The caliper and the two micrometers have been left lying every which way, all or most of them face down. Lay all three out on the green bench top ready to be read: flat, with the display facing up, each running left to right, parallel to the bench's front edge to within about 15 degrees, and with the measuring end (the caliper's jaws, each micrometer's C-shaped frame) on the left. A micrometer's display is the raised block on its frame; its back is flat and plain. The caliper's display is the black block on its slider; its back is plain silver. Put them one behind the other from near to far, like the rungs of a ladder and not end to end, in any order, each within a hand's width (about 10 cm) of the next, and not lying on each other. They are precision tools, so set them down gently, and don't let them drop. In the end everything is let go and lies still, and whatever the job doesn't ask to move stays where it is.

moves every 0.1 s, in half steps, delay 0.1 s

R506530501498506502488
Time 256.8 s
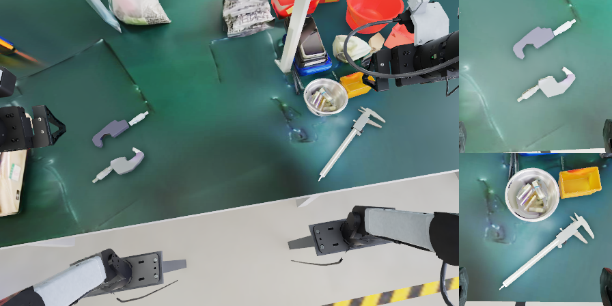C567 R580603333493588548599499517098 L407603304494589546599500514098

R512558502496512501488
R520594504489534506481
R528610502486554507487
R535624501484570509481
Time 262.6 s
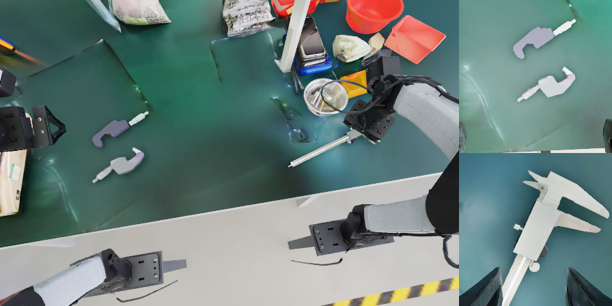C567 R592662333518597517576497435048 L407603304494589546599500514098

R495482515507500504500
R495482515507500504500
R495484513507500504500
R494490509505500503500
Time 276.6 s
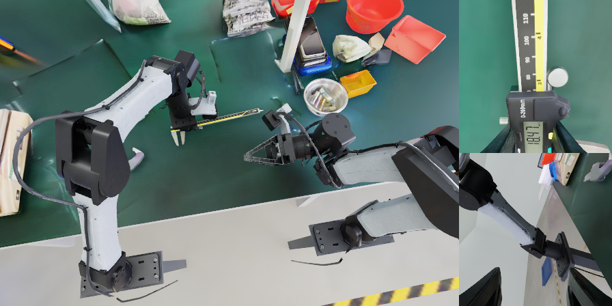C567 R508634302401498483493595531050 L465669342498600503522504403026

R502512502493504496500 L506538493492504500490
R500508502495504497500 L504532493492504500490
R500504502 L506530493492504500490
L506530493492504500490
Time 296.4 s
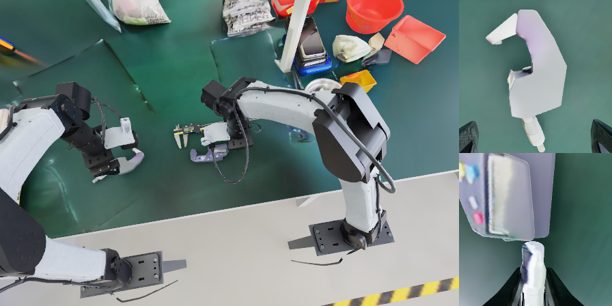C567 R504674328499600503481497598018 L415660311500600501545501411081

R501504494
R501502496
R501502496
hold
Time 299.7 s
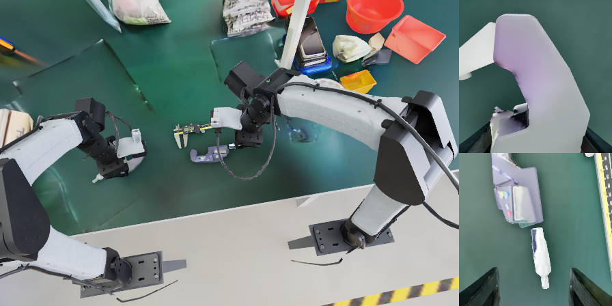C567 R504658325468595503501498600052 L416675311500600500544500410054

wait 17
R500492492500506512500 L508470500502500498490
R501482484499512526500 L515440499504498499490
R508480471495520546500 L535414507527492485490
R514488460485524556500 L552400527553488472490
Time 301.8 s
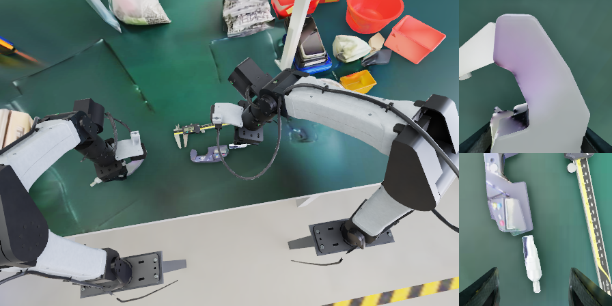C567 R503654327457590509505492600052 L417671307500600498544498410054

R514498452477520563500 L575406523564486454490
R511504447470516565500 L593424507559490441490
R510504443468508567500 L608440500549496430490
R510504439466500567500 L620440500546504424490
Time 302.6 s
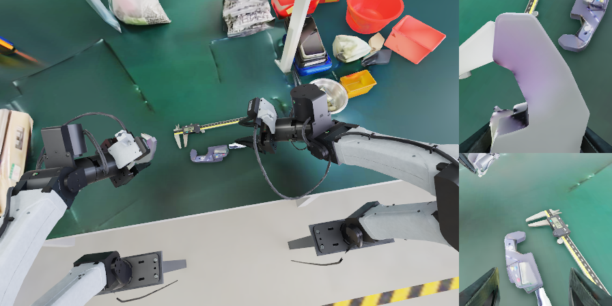C567 R504642323407533515517500599052 L444649311547569554553527420054

R510524439466468536500 L639438479514542423490
R512532441466466528500 L632442472506546428490
R513532446469466520500 L622450470499550434490
R513532447471466514500 L615462468491552443490
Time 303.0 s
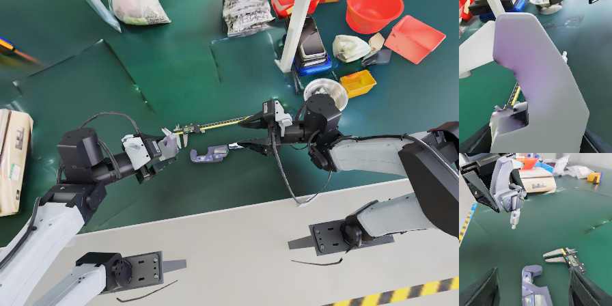C567 R504637318400507502502500600052 L464639311577537552545527415054

R514530450472470507500 L608468469485556452490
R514526450473472501500 L602468468486558458490
R512526460476480497500 L598466471487556465490
R508532471477488493500 L595462474488552471490
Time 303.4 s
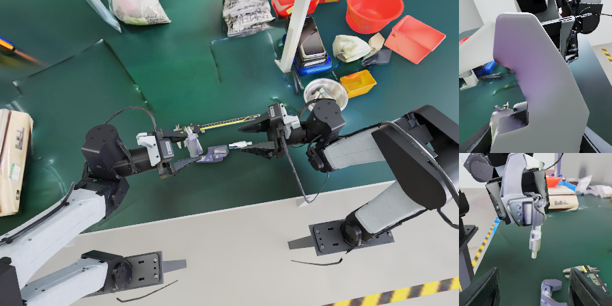C567 R505635313401497488488500599052 L482633308595513529526523406054

R506538481477494491500 L585456485487540481490
R507536487479498492500 L575448495490528488490
R506536489481500492500 L548458504495514493490
R506536489481500492500 L527470509499506494490
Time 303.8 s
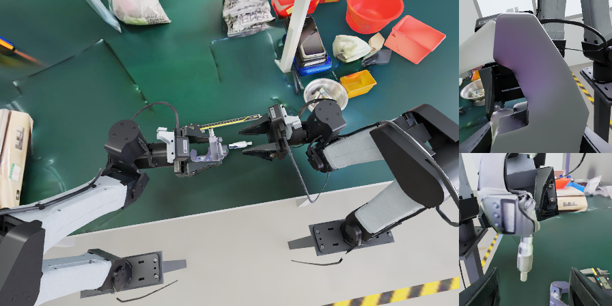C567 R506636312401497484484503599052 L495628304599505509508517402054

R504526493487500495500 L511482515
R501514496493500496500 L509484516
R500506498 L509488516
L509488516
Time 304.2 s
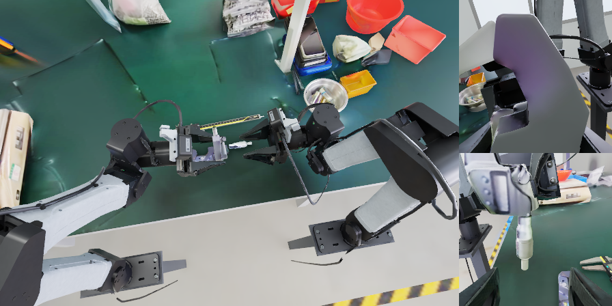C567 R506639311401499484484510598052 L496627304600504508507516402054

L507488514
L506488509
L503492505
hold
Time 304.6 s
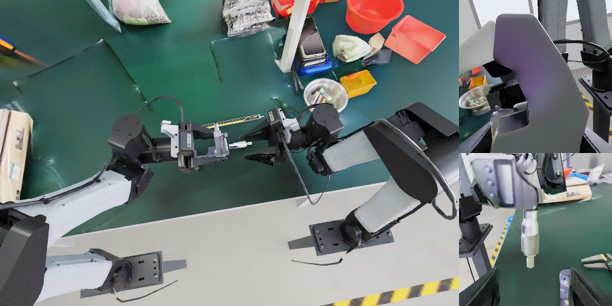C567 R506640310401499484484511598052 L497625305600503507507516402054

hold
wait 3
R500496500
hold
hold
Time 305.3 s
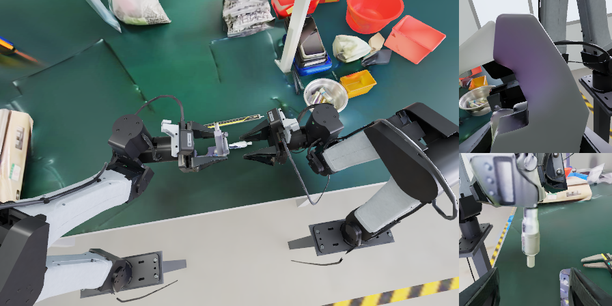C567 R506640310401499484484511598052 L497625305600503507507516402054

hold
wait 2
R469498492
R438496481500502502500
R420494484
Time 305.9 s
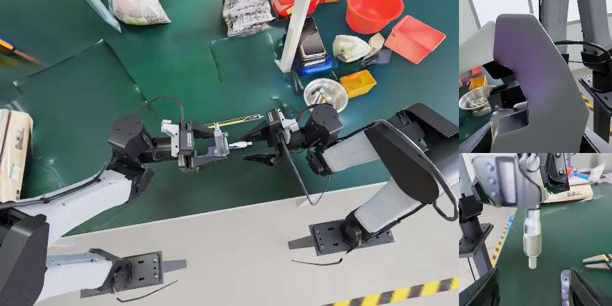C567 R505640309402500483483511598052 L497625305600503507507516402054

R417492497502508502500
R442496517502510502500
R465502521500510502500
R481504523498510500500
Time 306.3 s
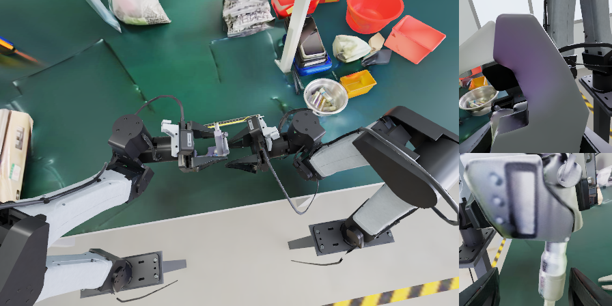C567 R495639305402499482482510598052 L497625305600503507507516402054

R485500515
R485498511
R486498509
R490500508500500502460
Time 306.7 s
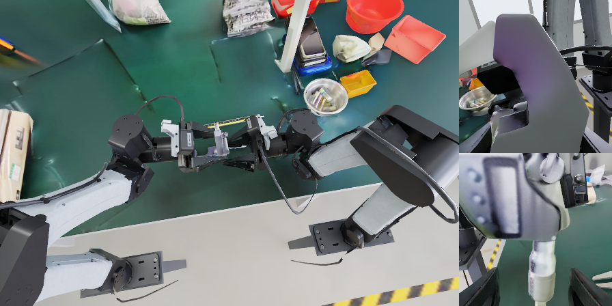C567 R494639306401499485485510598052 L497625305600503507507516402054

R495502505498500500460
R498500502500500500469
R498500500500498500482
R498500500500498500483
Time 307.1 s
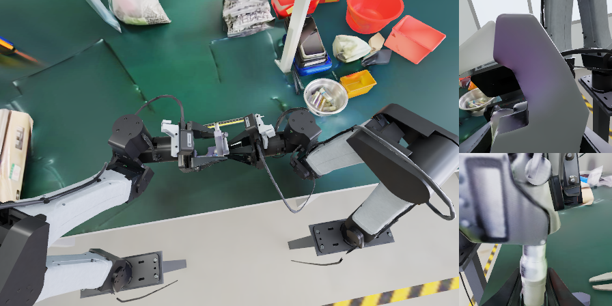C567 R493639307401499486486510598019 L497625305600503507506516402054

R498500500500498500483
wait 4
L500500498500500500525
L500500498500500500525
L500502498500500500521
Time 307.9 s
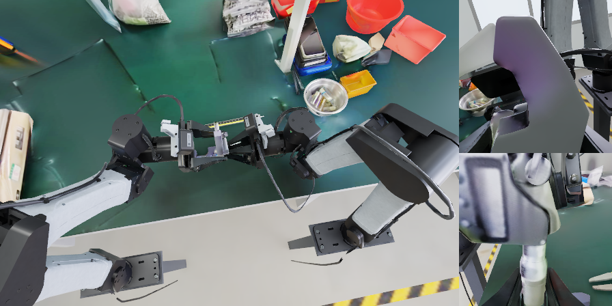C567 R493640308401499486486510598019 L497625306600502507506517402067

R500490498 L501510496
R500488498 L499510496
R500490500 L499510496
R528492504502502500490 L464510495
R556494507500504498490 L430508494
R562496504497510487490 L388506489491494504500
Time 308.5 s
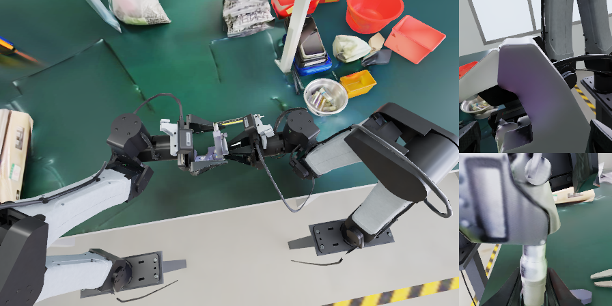C567 R494640308401500486486511598019 L495624306600502508508518402078

R558502497494514478490 L367502481489492506500
R540498492501514476490 L380496476486480507500
R531496496509516475490 L403492474488468510500
R526502503512516470490 L417492479485456513500
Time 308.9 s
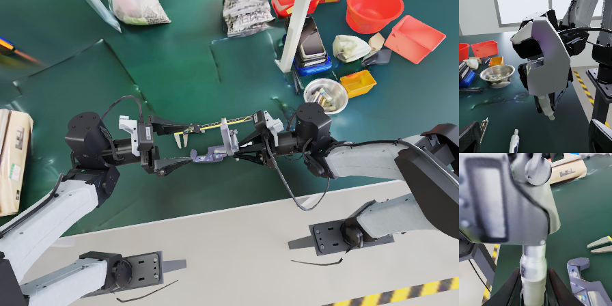C567 R501642308401514491495525597019 L475624307598508521520505402078

R520498510519516467490 L416496491482446517500
R513490519526514462490 L411500504476436520500
R507488518529510457490 L407498514473432523500
R503496515531502447490 L400486521472428527500
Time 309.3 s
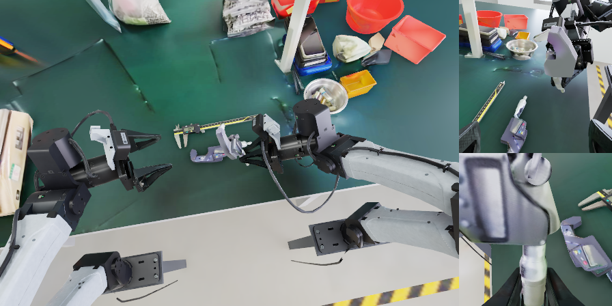C567 R506646306408540497510529595019 L462624302587522544547489412078

R503502517530498441490 L395480524474426529500
R498508520534490435490 L389482522469424532500
R496520522530486431490 L383486521463422531500
R496538520530480424490 L378488520457420532500
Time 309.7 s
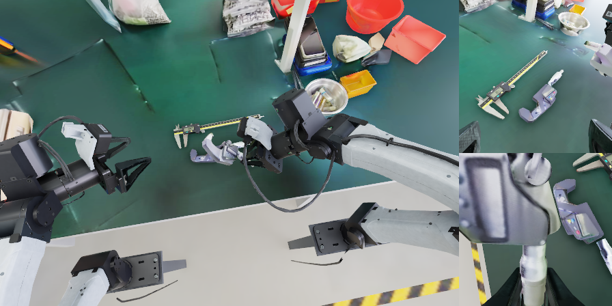C567 R507648305429571498516518597018 L448622303562545564576483438078

R498544518528474422490 L374488515455418532500
R498548520526468424490 L371492515451418531500
R498548522523464425490 L367496510447418530500
R498558520519464435490 L368494508449424528500
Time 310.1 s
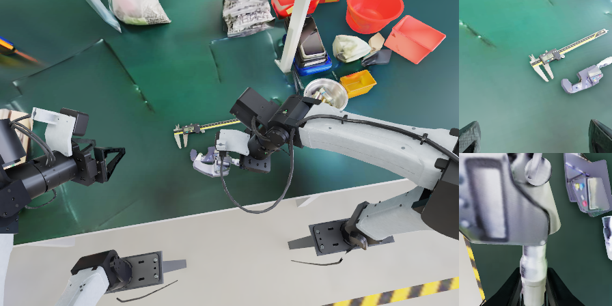C567 R506655305469595497506506600018 L432620304528571565595486474078

R498568518517464444490 L371492504454430527500
R501570515511474466490 L381492502467446522500
R506568511506484481490 L392488500480462516500
R505552507504492493490 L429492496490478510500
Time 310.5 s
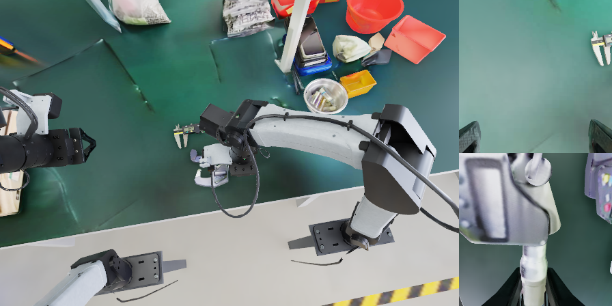C567 R505666306496600500491499600018 L414619305500587549600496507078

R510548500499496494490 L464496497495490505500
R520550490496496491490 L486498497
R523550488494496491490 L490498498
R521538486494496491490 L490498498
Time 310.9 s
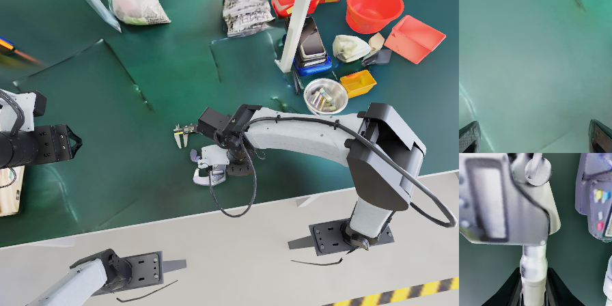C567 R503670308495600503490496599018 L408619305495588546599499513078

R521530488496496491490 L490498498
R519524487495496493490 L494498499
R519524487495496493490
R519522487495496493490
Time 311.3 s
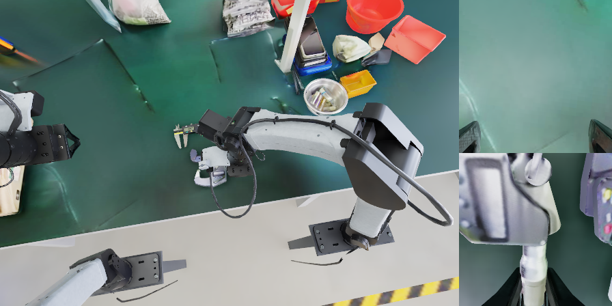C567 R504671308495600503489496599018 L407618304495589546599499514078

R519522487495496493490
R514518491495498493490
R507512493
R505506497
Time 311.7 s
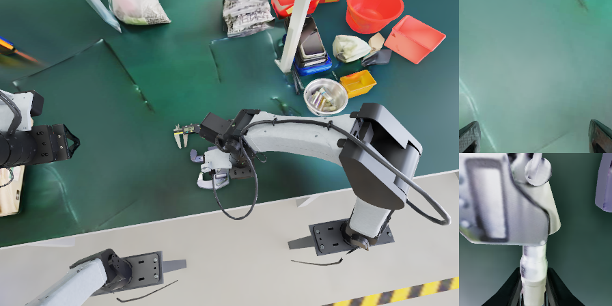C567 R506674307498600502488498599018 L407618304495589546599499514078

R503502496
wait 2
R502504498
R500508498
R500510500
R500514500
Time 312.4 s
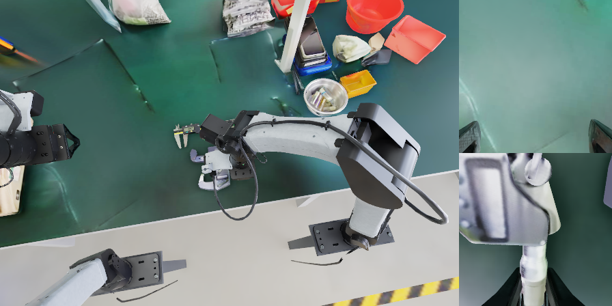C567 R506674307499600501488499599018 L407618304495589546599499514078

R500518500
R500500500
hold
hold
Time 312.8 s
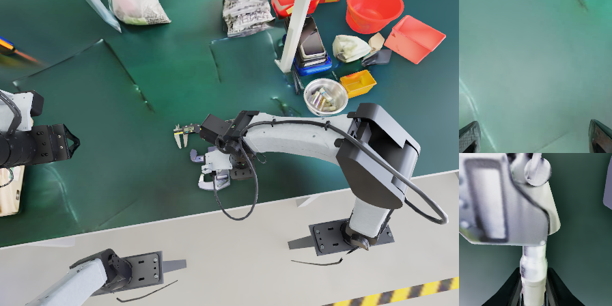C567 R506675307499600502488498599018 L407618304495589546599499514078

hold
R498500500500500500536
R498498500500500500536
R498496502500500500526
R498494502
R498474502
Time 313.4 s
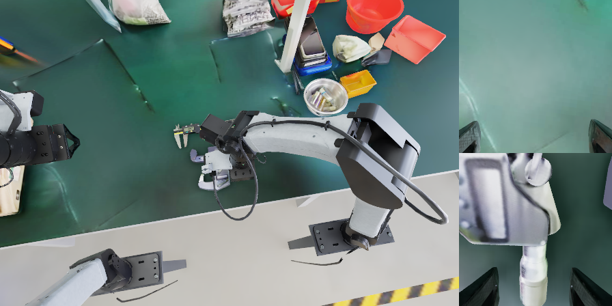C567 R506675307499600502488498599053 L407618304495589546599499514078

R498452502
R500414510505510507500
R503382517509520516500
R531368531517546526500
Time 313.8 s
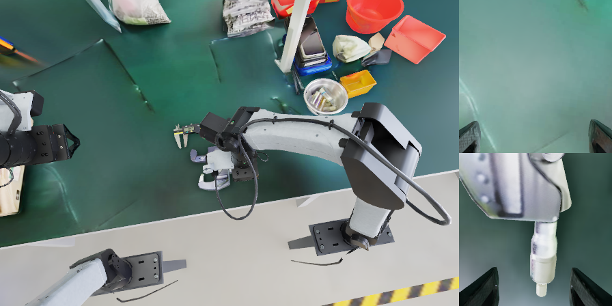C567 R509669305503600499488502599053 L407618304495589546599499514078

R555372542522568533500
R592388551518582530500
R619410547514586523500
R630422545512584521500
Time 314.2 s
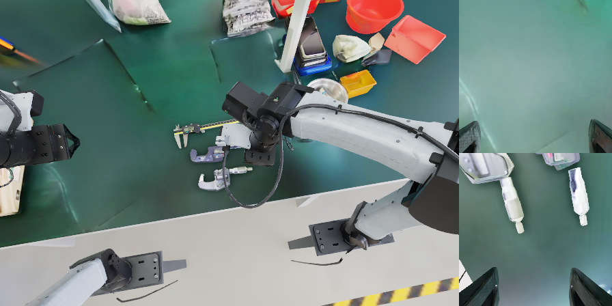C567 R517649311488599510519492598053 L407618304495589546599499514078

R632424545512582521500
R624428542513574519500
R613434537511566517500
R591448527508548512500
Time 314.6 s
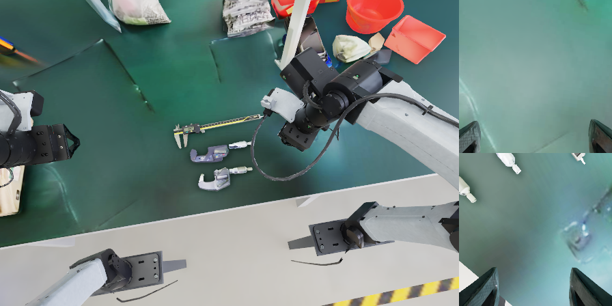C567 R538636319484596522558490581053 L407618304495589546599499514078

R573450523506532509500
R540460516507518507500
R516466513507508507500
R505476507507502506500
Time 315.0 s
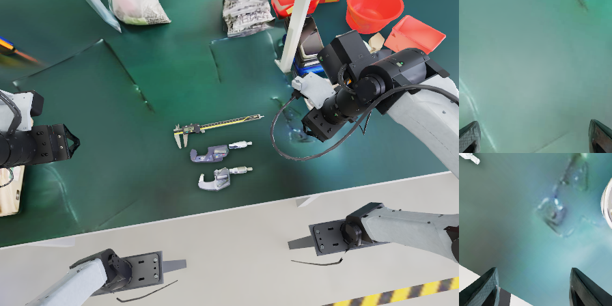C567 R549632322486596525572492569053 L407618304495589546599499514078

R503478507507502506500
R503480505507502504500
R505480505505502503500
R503482505505502503500
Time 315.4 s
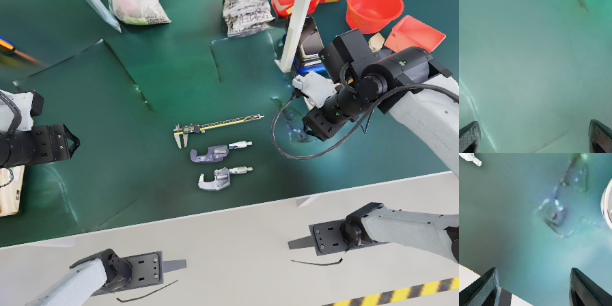C567 R549631322485596526572492569053 L407618304495589546599499514078

R503488505
R502494500
hold
hold
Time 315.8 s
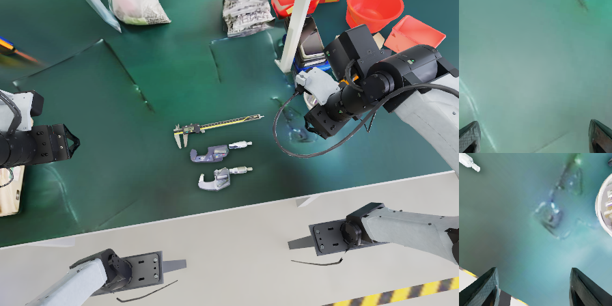C567 R550629322485595528572492569053 L407618304495589546599499514078

hold
hold
hold
hold
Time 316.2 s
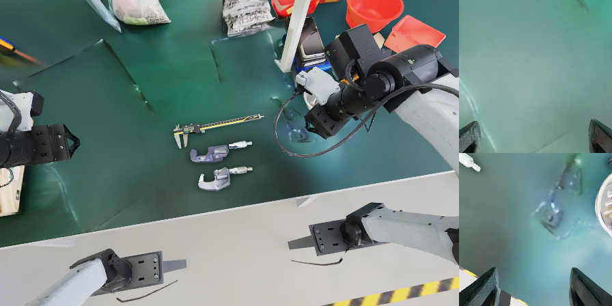C567 R550629322485595528572492569053 L407618304495589546599499514078

hold
hold
hold
hold
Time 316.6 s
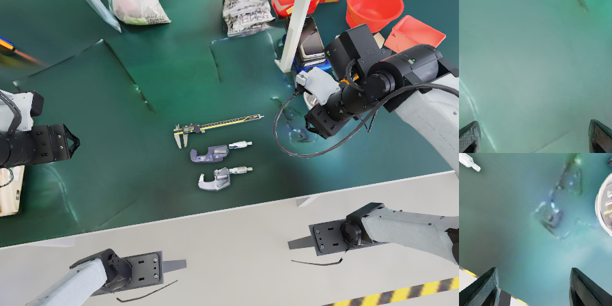C567 R550629322485595528572492569053 L407618304495589546599499514078

hold
hold
hold
hold
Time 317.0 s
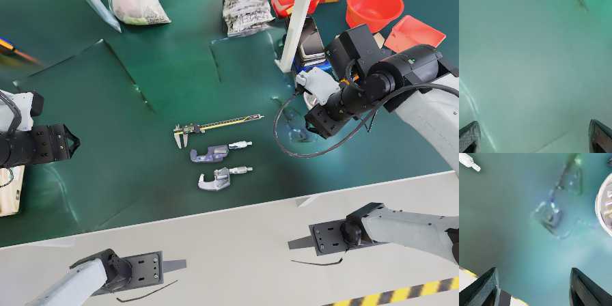C567 R550629322485595528572492569053 L407618304495589546599499514078

done
